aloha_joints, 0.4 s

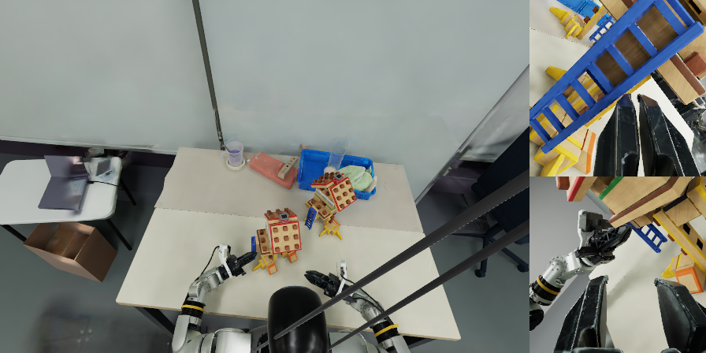R joints 9 -54 2 -20 86 29 41, 231 -88 143, 43 90 -1, 63 -30 -71, 30. L joints -10 45 -5 -2 -80 35 -38, 306 98 124, 57 -82 0, -57 -40 72, 2. Camera -103 78 1016, 66 -1 -75, 2 -100 3
[-0.169, 0.787, -0.084, -0.031, -1.398, 0.604, -0.663, 0.03, 0.152, -0.950, 0.040, -0.356, 1.499, 0.501, 0.709, 0.37]

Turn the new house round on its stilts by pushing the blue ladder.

[-0.170, 0.790, -0.075, -0.031, -1.395, 0.602, -0.662, 0.03, 0.152, -0.950, 0.040, -0.356, 1.499, 0.501, 0.709, 0.37]
